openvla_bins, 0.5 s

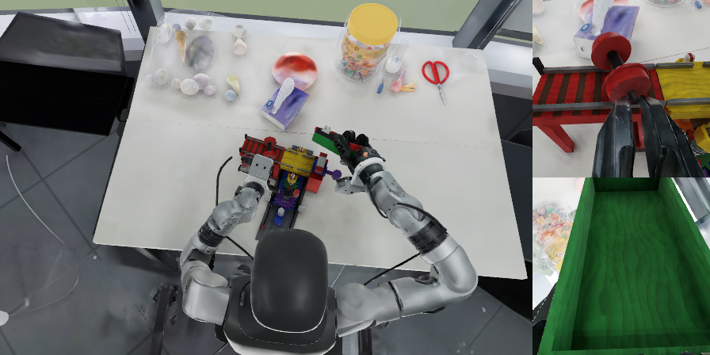R 190 -86 820, -26 -69 67, -85 -17 -50, 69. L 6 -42 962, 31 -66 69, 93 34 -10, 7. Camera 993, 2 -39 -92

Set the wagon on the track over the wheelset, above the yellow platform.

128 128 128 128 128 128 158 127 129 128 127 144 167 0
